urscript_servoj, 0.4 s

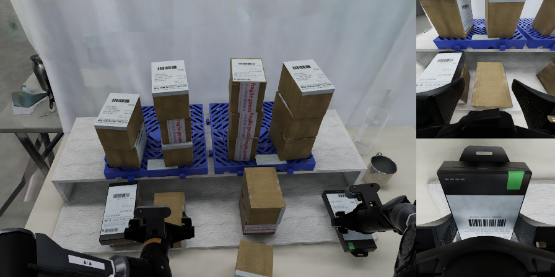R joints -45 88 -37 32 25 -58, 283 -405 73, 41 3 -91, -3 100 1, 76. L joints -66 93 -32 -90 -53 41, 276 108 133, 86 1 -51, 1 -100 -1, 98. Camera -131 0 828, 71 -1 -71, -2 -100 0
servoj([-0.7905, 1.5412, -0.6388, 0.5561, 0.4448, -1.0147]) # right
rq_move(62) # right
servoj([-1.1606, 1.6229, -0.5619, -1.5682, -0.9241, 0.7128]) # left
rq_move(3) # left

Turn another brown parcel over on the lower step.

servoj([-0.7820, 1.5622, -0.6533, 0.5744, 0.4182, -1.0267]) # right
rq_move(102) # right
servoj([-1.1728, 1.6424, -0.5808, -1.5676, -0.9311, 0.7006]) # left
rq_move(0) # left
